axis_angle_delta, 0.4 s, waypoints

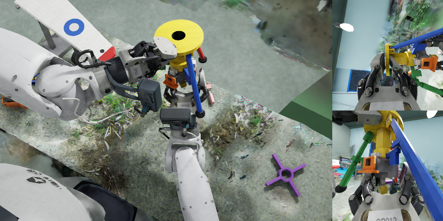R 512 -83 281, 68 39 62, 40 -91 13, 72. L 483 -61 391, 79 -61 -2, -17 -20 -96, 9. Camera 176 -213 956, 30 17 -94, 48 -88 0

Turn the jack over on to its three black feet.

right position: -2.7 -1.8 -2.7; rotation: -0.61 0.79 -0.01 0.5; gripper: 7.3
left position: 0.1 0.0 0.2; rotation: -0.41 -0.89 0.21 0.3; gripper: 0.0
